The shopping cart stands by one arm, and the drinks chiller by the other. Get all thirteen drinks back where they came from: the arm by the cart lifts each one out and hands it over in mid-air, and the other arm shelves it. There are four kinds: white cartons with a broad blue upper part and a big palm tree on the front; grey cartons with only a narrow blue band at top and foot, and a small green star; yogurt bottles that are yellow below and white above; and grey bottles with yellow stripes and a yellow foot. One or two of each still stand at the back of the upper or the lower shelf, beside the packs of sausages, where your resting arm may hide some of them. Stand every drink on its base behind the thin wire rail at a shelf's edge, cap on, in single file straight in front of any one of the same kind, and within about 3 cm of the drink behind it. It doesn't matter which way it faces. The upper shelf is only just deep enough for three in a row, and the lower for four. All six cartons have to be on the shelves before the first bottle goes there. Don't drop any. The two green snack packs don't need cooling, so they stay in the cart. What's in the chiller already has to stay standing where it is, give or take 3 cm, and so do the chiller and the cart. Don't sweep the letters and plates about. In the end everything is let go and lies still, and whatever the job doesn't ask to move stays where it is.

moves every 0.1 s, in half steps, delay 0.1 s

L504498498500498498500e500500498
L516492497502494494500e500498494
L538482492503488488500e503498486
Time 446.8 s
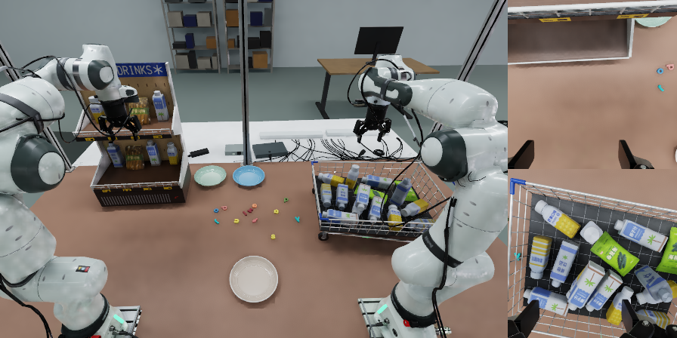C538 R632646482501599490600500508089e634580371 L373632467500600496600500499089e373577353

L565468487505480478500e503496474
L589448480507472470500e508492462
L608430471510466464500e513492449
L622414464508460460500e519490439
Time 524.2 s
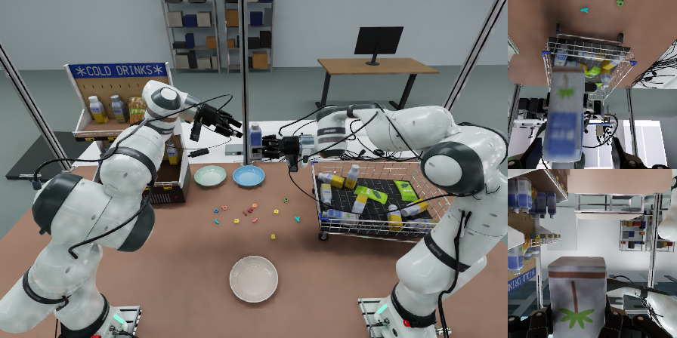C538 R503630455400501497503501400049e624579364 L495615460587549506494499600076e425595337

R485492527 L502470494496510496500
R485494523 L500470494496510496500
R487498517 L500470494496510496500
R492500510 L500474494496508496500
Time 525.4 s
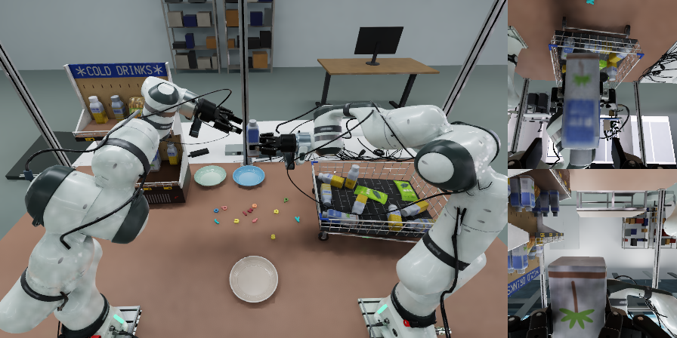C538 R500629459400500498502499400049e622580367 L495610459589546501499501600076e421592340

R504498494 L500504500
R504498494 L500504500
R504498494 L498504500
R504498494 L498504500
R504498494 L498504502
R504502494 L498504502
R504504496 L498504502
R502504496 L498506502
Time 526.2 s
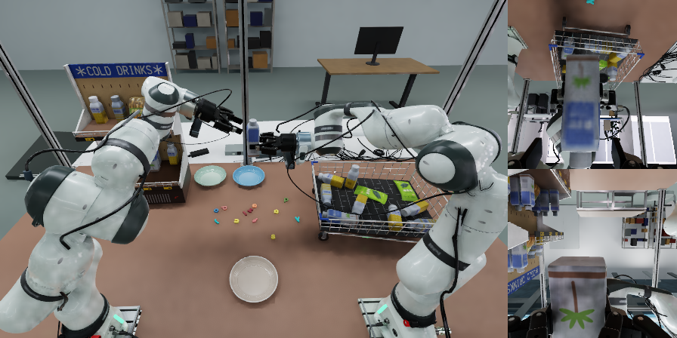C538 R500628459400500498502499400049e623580366 L495610458589546501499500600076e421592339

L498506502
L500504502
hold
hold
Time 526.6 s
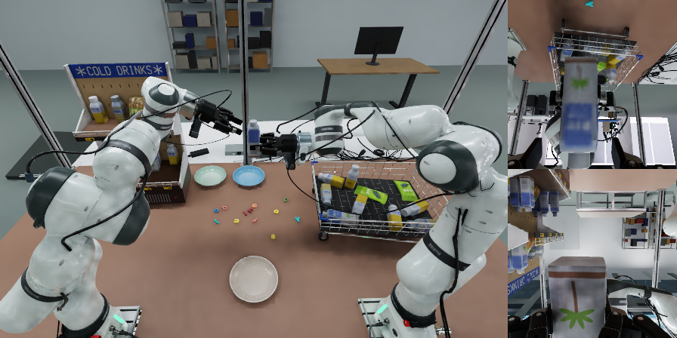C538 R501629459400500498502499400049e623580366 L495611458588547502498500600076e422592339

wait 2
L510502502
L520508501500500500500
L552524501500498502500
L580538502
L584536504
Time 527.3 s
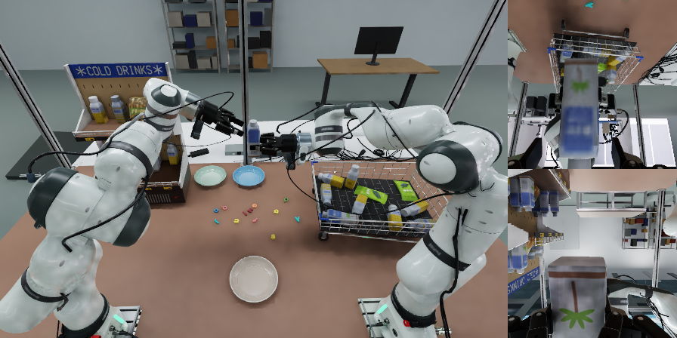C538 R501629459400500498502499400049e623580366 L498613458588548502498500600076e423593338

L576526506
L550506508
L527492513
L515482515
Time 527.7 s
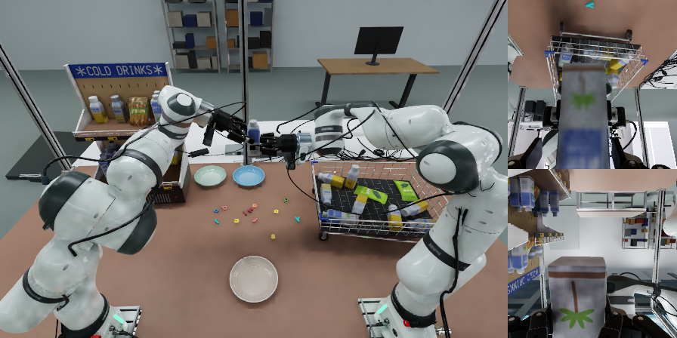C538 R501629459400500498502499400049e623580366 L507620457587550503498499600076e426596338

L511478515
L513478513496500496460
L513480511496500496460
L514484509496500496460
